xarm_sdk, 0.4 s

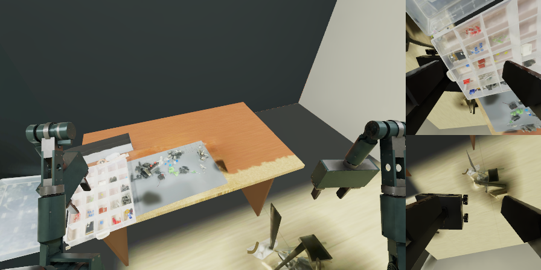R 472 -423 139, -1 -1 -100, 3 -100 1, 80. L 462 420 125, -5 0 -100, 100 1 -5, 80. Base. Camera 109 1 725, 75 0 -66, 0 -100 0
right.set_servo_cartesian([472.1, -422.9, 139.5, 179.6, 0.4, 1.5])
right.set_gripper_position(850)
left.set_servo_cartesian([461.5, 420.5, 125.4, -177.0, -0.1, 90.8])
left.set_gripper_position(850)
base.move(0.0, 0.0, 0.0)

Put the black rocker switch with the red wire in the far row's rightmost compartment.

right.set_servo_cartesian([472.0, -423.0, 139.5, 179.6, 0.4, 1.5])
left.set_servo_cartesian([461.7, 420.3, 125.4, -177.0, -0.1, 90.8])
base.move(19.5, -3.3, -2.2)
